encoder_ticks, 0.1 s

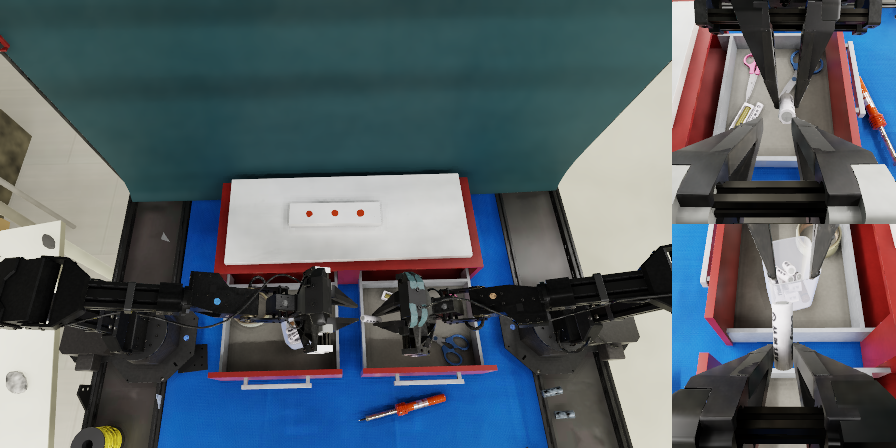R joints 0 -15 40 0 11 1, -2 -52 202, 0 80 -59, 100 0 0, 13. L joints 0 -9 30 0 9 0, 4 -3 238, 2 -86 -51, -100 -2 -2, 20. Camera -158 30 1012, 41 0 -91, -2 -100 0
2053,1872,2506,2044,2178,2057,13,2053,1948,2393,2053,2151,2048,20

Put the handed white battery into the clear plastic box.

2052,1871,2496,2047,2176,2054,6,2048,1956,2392,2057,2146,2042,19
